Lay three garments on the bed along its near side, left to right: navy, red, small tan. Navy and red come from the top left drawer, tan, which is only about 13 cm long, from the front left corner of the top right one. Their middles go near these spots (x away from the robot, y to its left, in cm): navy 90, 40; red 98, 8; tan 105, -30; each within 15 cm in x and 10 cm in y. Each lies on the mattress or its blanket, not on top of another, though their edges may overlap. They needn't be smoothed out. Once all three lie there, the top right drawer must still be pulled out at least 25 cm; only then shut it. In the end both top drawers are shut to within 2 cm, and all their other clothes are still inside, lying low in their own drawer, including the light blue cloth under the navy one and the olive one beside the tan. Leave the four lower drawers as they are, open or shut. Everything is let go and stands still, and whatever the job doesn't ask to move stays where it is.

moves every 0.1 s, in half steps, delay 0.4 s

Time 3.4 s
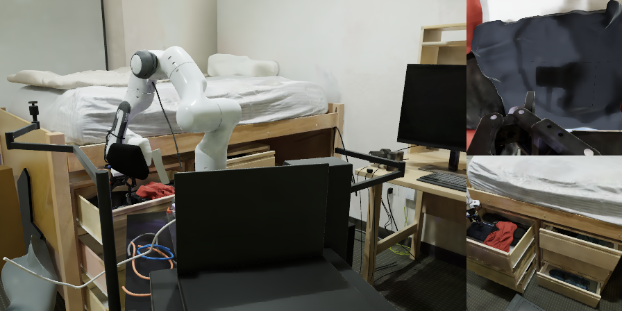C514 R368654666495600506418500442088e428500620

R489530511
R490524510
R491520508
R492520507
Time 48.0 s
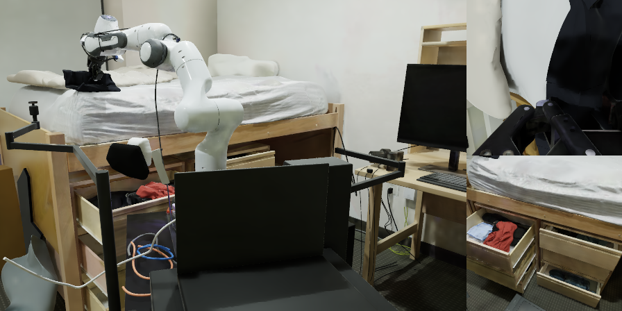C514 R323518730456578545551563441046e437491620

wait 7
R502500497498500499525
R502500497498500499525
R502500497498500499525
R502500497498500499518
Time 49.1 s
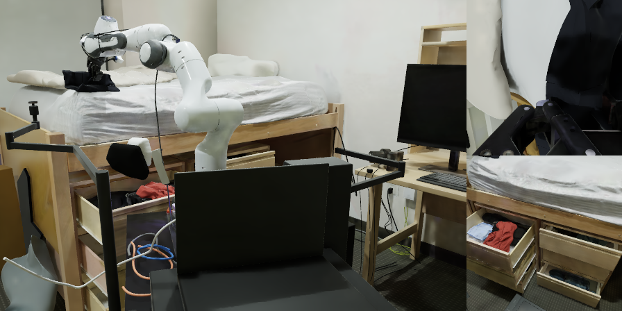C514 R323518731456578545551563441046e437492621

R503496500500500500509
R503496500
R503496500
R503496500
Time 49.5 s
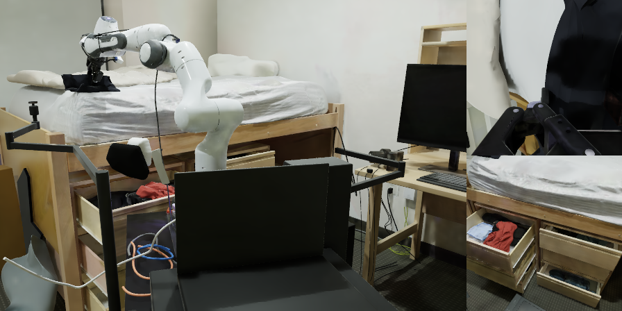C514 R322519731456578545551563441065e437492621

R503496500
R503496500
R503496500
R503496500
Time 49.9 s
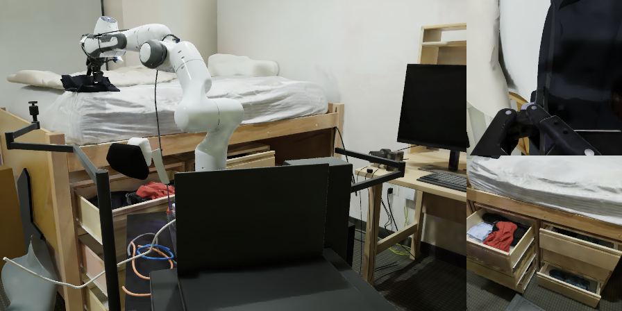C514 R322519730456578544551563441071e437492621

hold
R511484489498500499505
R520468480498500499505
R536444462498502499514
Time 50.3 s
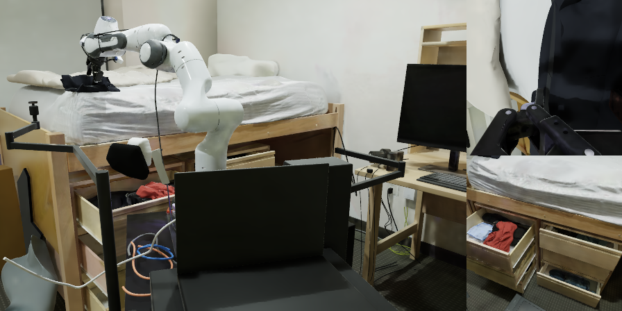C514 R323518731455578545551563441071e437492620

R550424448497502500509
R562420432490512503511
R572424422482522507500
R582438409469544517500
